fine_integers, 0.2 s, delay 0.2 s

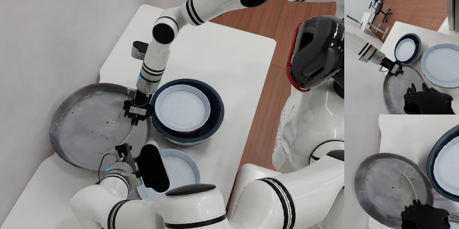R 455 39 154, 20 33 -92, -92 -25 -29, 3. L 400 178 248, 21 -64 -74, -52 57 -64, 25. Camera 183 471 1023, 17 -49 -86, -94 -34 0
45496,3888,15446,-22173,16255,474,341,39964,17767,24773,9264,-27800,11295,2498

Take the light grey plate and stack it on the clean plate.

44366,3145,19423,-22184,14407,350,0,39951,17780,24762,9260,-27793,11307,2634
